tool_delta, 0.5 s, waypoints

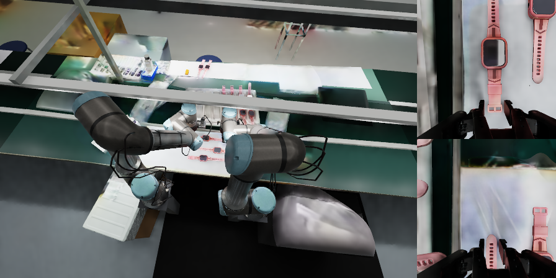R 125 1039 550, 0 100 0, -9 0 -100, 28. L -84 1040 569, 0 100 0, -9 0 -100, 36. Camera 1058, 2 88 47, 100 -2 0

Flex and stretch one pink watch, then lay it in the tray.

R500500503500500498501 L499501505500500500499
